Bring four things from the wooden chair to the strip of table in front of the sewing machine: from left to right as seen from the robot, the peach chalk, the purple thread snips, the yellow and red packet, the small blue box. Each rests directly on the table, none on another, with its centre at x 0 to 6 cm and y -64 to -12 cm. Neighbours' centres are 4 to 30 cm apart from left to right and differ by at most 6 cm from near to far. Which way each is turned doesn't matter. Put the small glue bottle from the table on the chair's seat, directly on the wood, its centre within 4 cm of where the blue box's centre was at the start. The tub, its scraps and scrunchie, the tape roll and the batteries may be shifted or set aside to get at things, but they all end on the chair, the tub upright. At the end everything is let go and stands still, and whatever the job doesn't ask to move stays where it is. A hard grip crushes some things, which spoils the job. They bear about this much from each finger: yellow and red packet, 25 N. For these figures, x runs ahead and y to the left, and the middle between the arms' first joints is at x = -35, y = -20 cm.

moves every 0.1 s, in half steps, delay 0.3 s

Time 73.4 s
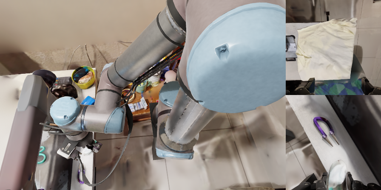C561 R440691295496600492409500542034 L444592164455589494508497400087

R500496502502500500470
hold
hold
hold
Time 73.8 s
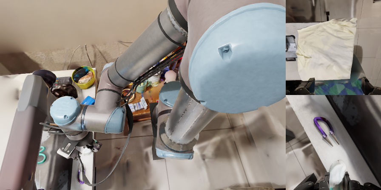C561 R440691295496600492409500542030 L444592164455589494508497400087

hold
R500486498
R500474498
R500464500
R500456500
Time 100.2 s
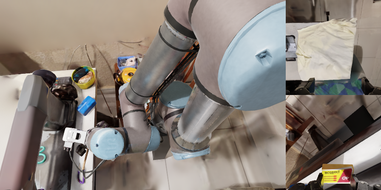C561 R440682303456584531442500418053 L444592164455589494508497400087

R498500496
hold
hold
hold
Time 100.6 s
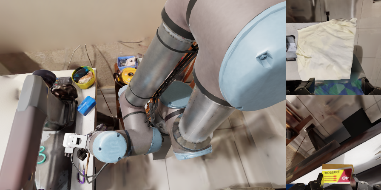C561 R440682300454584529447500415053 L444592164455589494508497400087

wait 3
R490504505
R481510508
R471516513
R473516511
R469518513
R467520514
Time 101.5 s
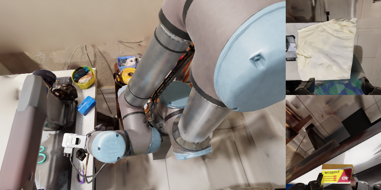C561 R439683301454584529447500415053 L444592164455589494508497400087

R473518513
R475518511
R479518510
R483516508
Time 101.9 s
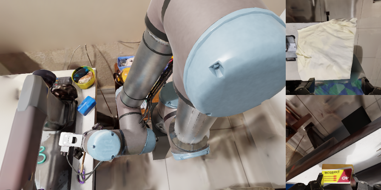C561 R435685302454584529447500415053 L444592164455589494508497400087

R487516507
R489514507
R491514507
R492512505
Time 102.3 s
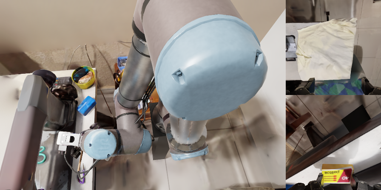C561 R432687303454584529447500415053 L444592164455589494508497400087

R492510505
R494508503
R496506502
R498504502500500500512
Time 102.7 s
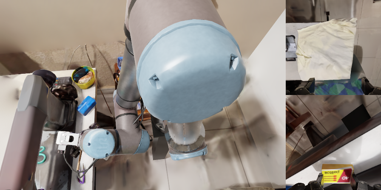C561 R431688304454584529447500415053 L444592164455589494508497400087

R500502500500500500512
R500500500500500500512
R500500500500500500512
hold
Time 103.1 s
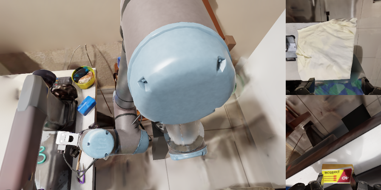C561 R430689304454584529447500415053 L444592164455589494508497400087

hold
hold
hold
hold
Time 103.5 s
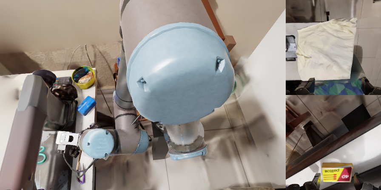C561 R430689304454584529447500415065 L444592164455589494508497400087

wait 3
R500488500
R500478500
R502468502
R504460504
R507456505
R511454507
R513454509
R515454510
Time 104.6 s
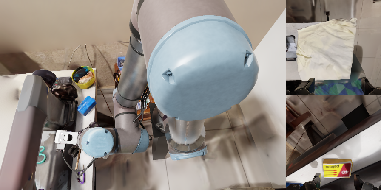C561 R431686304454584529447500415065 L444592164455589494508497400087

R517456512
R518456514
R520458514
R515468510
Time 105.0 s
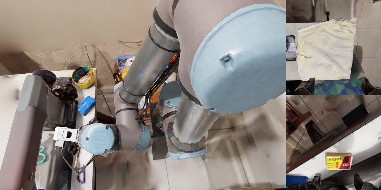C561 R432680305454584529447500415065 L444592164455589494508497400087

R511478507
R509488505
R504494504
R504498502
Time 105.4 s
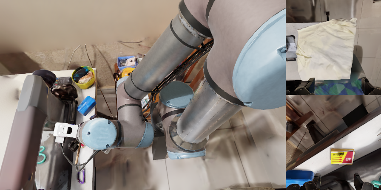C561 R434675307454584529447500415065 L444592164455589494508497400087

hold
hold
hold
hold
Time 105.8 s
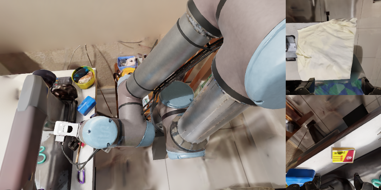C561 R434674307454584529447500415065 L444592164455589494508497400087

hold
R495500507498506500500
R487502528490522497500
R474502561479548496500
R463500601467576494500
R457494641455606493500
R463486675445630492500
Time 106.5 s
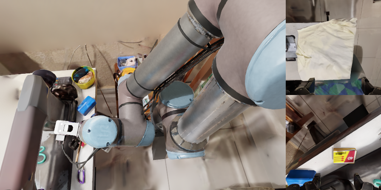C561 R434675308455585529444499417065 L444592164455589494508497400087

R476476702439650495500
R495464714437664495500
R517452715437670497500
R536442703439666499500
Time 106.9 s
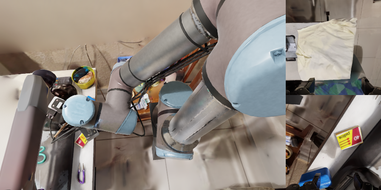C561 R430675323470591529417490446065 L444592164455589494508497400087

R548438680446654500500
R550442647456632501500
R542452608466600500500
R530466569478566500500
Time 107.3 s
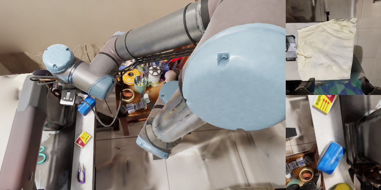C561 R431670349489598518402486515065 L444592164455589494508497400087

R516478540488538501500
R508488521494520501500
R503492512498508500500
R501496506
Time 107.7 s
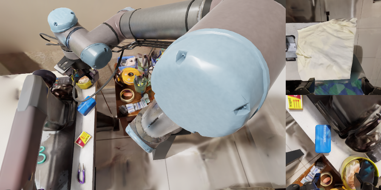C561 R436664363495600506419492558065 L444592164455589494508497400087

R498496504
R498496502
hold
hold
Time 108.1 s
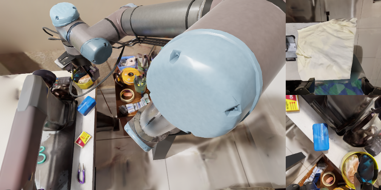C561 R437663365495600504422493563065 L444592164455589494508497400087

hold
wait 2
R496512504500500500460
R493522509500500500460
R489532513500500500460
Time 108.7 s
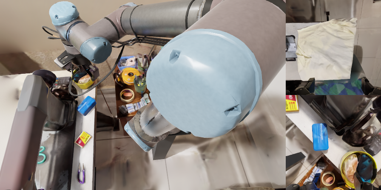C561 R436663365495600504423493563065 L444592164455589494508497400087

R489536513
R490540515500500500460
R490544515500500500472
R491540513500500500485
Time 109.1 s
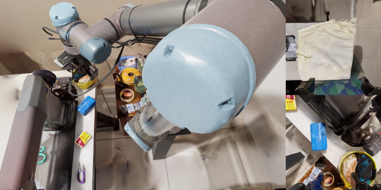C561 R436664366495600505423493563053 L444592164455589494508497400087

R493542511500500500486
R493540509500500500494
R497542506
R498544504
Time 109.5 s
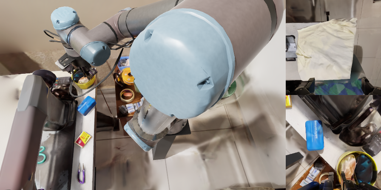C561 R434669368494600505423493563014 L444592164455589494508497400087

R500540502
R500536502
R500532500
R500528500
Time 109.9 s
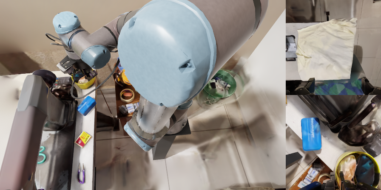C561 R433674369494600505423493563010 L444592164455589494508497400087

R502526500
R502524500
R502524500
R502524500
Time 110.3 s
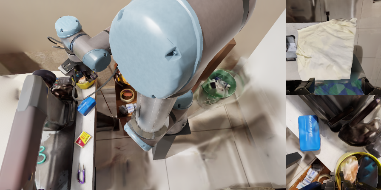C561 R433677369494600505423492563010 L444592164455589494508497400087

R500522500
R500518500
R502514500
R502510500
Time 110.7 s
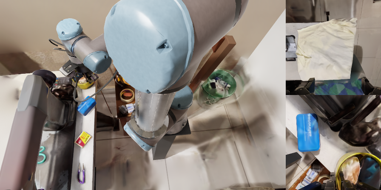C561 R433680369494600505423492563010 L444592164455589494508497400087

R502506500498500500489
R502504500498500500489
R502504500498500500489
R502504500
